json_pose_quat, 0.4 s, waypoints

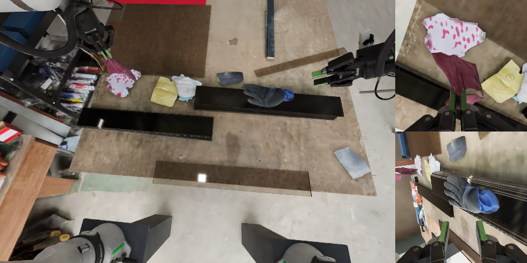R 594 -354 181, 6 81 -58, -5 -58 -82, 42. L 636 383 212, -2 0 -100, 50 -86 -1, 9. Camera 188 0 675, 35 7 -93, 8 -100 -4
{"right": {"position": [0.594, -0.354, 0.181], "rotation": [0.458, -0.888, 0.035, -0.017], "gripper": 0.042}, "left": {"position": [0.636, 0.383, 0.212], "rotation": [0.004, -0.965, -0.261, 0.007], "gripper": 0.009}}

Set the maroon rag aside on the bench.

{"right": {"rotation": [0.458, -0.888, 0.036, -0.017], "gripper": 0.041}, "left": {"position": [0.518, 0.272, 0.219], "rotation": [0.000, -0.995, -0.102, 0.003], "gripper": 0.000}}
